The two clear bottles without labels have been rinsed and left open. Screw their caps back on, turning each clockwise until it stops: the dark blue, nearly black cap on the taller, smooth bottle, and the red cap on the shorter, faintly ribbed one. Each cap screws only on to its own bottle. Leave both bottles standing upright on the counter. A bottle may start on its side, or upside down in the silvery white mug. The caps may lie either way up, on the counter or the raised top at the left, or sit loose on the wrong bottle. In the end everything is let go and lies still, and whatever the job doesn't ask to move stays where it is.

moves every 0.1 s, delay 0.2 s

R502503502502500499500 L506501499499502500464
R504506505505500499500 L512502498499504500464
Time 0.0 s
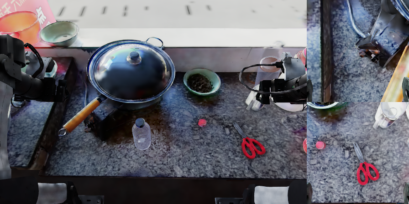C553 R592621351502589546600498499098 L415622356501588548600501497098

R509513512511501497500 L528506495497510500481
R514514518518501495500 L539510493495514501500
R518516526526501493500 L553514489493519502500
R522514535532501491500 L561516485491521503500
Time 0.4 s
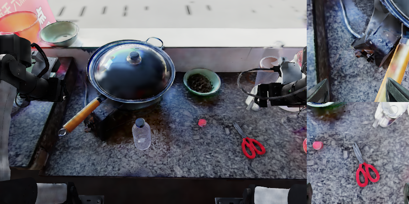C553 R594628352504588548600497497098 L424623356506588546599501487062

R523511541535501490500 L564519483490522504500
R524506545537500489500 L564521483489522505500
R524501546537500488500 L562523484489521506500
R524497544537499487500 L562522485489522507500
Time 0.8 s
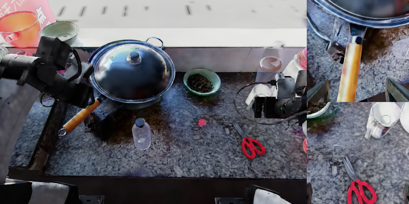C553 R599643358510575565599493493098 L448627353516591537591501458062

R522492542536499487500 L562518486491522508500
R521488539536499486500 L562514488493522508500
R520485537534499486500 L555511488495520507500
R520487535532500487500 L547510489495518507500
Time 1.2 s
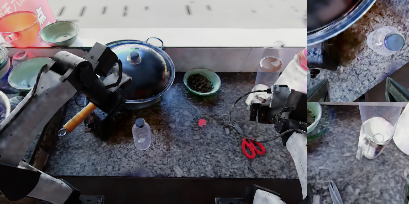C553 R605654367517553583598487489098 L475635349519596522573501432062

R519486532531500487500 L530507491496513506500
R518484529530500487500 L519505493497510506500
R517482527530500486500 L505502494498506505500
R516480525530500486500 L498500495499504504500
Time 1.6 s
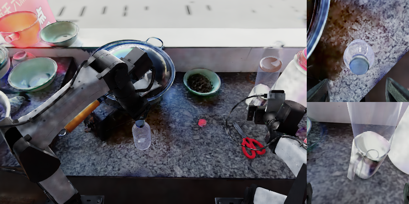C553 R610662375521536591597482485098 L488637348519597516563501422062

R514478522529500486500 L495500496499502504500
R513475518527500487500 L495500496499502503500
R510470513524500488500 L495500496499502503500
R508469509521500490500 L495500496499502503500
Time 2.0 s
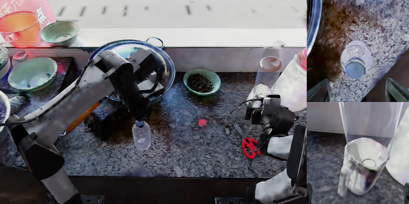C553 R613667381523522595596479481098 L488637348518597516562502422062

R504470505516500492500 L496500496
R503476503512499494500 L497500497
R502481501508499496500
R502487501505499497500
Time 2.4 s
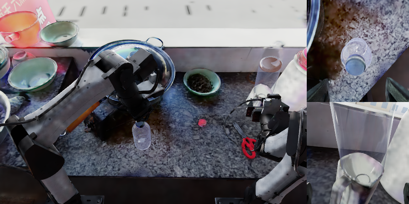C553 R615663383525508597595476478098 L487637347516598515561502421062

R501491501504500498500
R501492501503500498500
R501493501503500498500
R501496501
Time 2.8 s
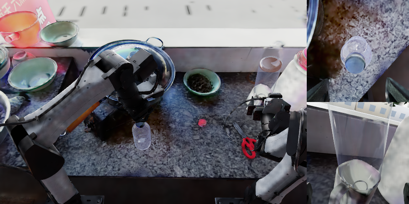C553 R615660383524504597594475477098 L487638347516598515560502420062

R501498501
hold
hold
hold
